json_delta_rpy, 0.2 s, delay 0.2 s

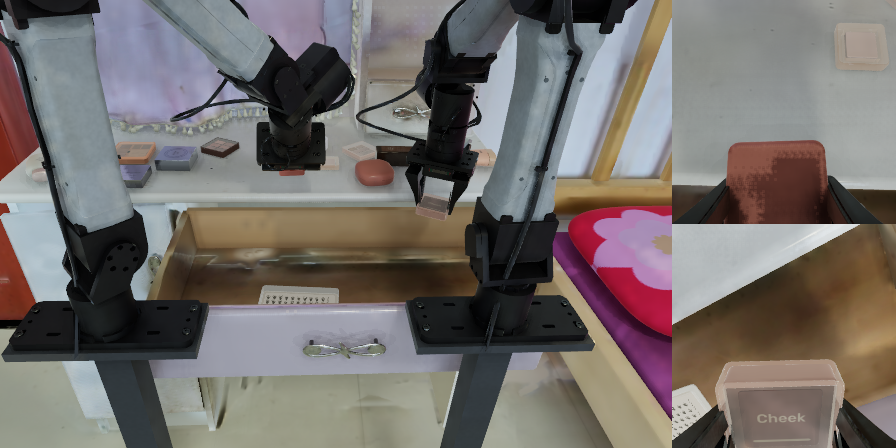R 256 -209 19, 2 0 -100, -43 -90 -1, 50. L 306 28 65, 69 3 -73, 3 -100 -1, 42. Camera -411 -3 413, 84 -5 -55, -5 -100 3

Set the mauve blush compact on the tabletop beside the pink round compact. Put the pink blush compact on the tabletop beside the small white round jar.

{"right": {"position": {"x": 21.7, "y": 0.0, "z": 9.1}, "rotation": {"roll": 0.2, "pitch": -0.3, "yaw": 3.6}, "grip": 0.40}, "left": {"position": {"x": 29.6, "y": 5.0, "z": -1.2}, "rotation": {"roll": 0.1, "pitch": 0.2, "yaw": 0.0}, "grip": 0.32}}
